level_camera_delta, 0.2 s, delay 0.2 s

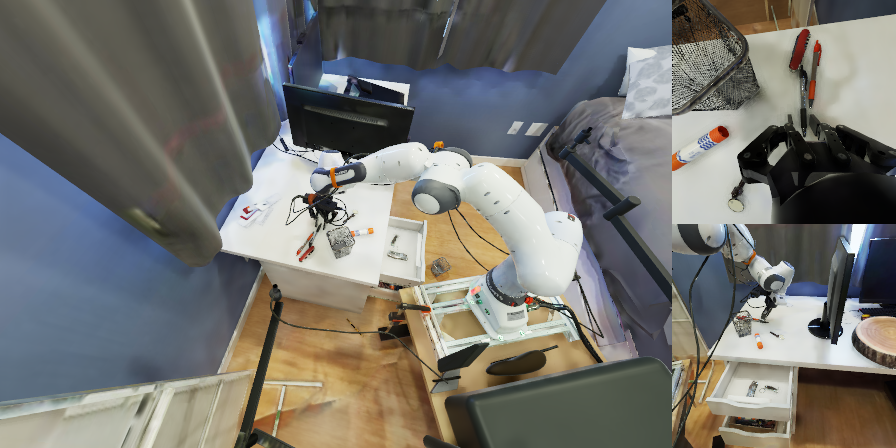R -70 1018 659, -14 90 -41, -93 2 37, 36. Camera 1046, 0 84 55, 100 0 0

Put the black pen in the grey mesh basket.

R492513503502500501496
